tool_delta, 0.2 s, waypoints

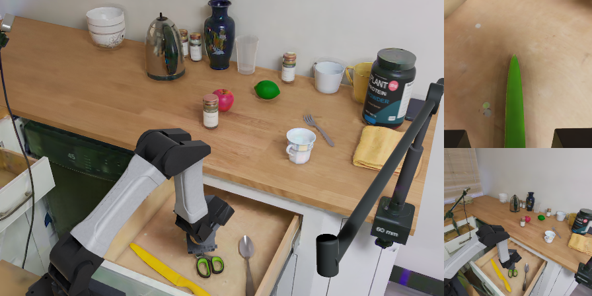R -63 1020 918, -14 72 68, 98 2 18, 18. Camera 842, 0 59 81, 100 0 0

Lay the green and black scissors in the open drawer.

R500501500499500501521
